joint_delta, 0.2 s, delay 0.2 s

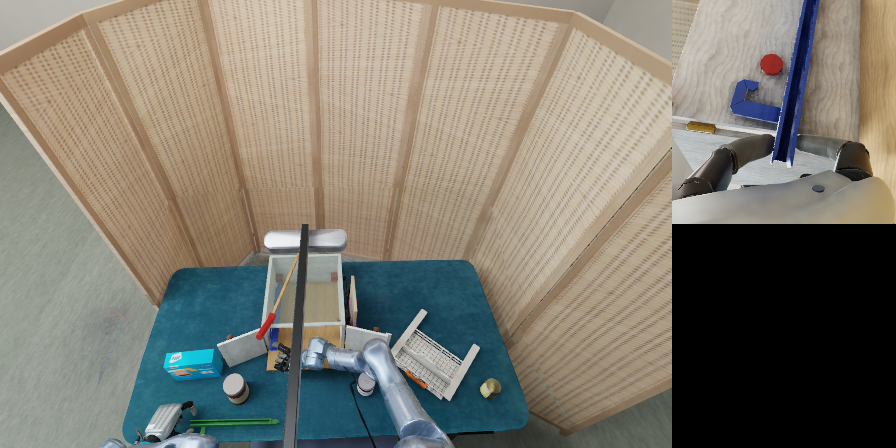R joints 90 -116 40 -50 66 36 12, 418 175 84, 57 82 1, 13 -8 -99, 16, tips 8 105 109, -1 119 141, -13 85 74, -31 81 76, -47 82 64. L joints -6 -86 30 -54 80 92 -28, 180 415 46, 12 -52 -85, 99 5 11, 37, tips -13 89 118, 2 121 147, 13 71 73, 29 75 69, 47 77 66. Camera -111 -37 1283, 69 -1 -73, 0 -100 1

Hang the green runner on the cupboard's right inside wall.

R504478533584572468390484t500500500i500499500 L530413490651494472446463t500505490i501489496l500500500
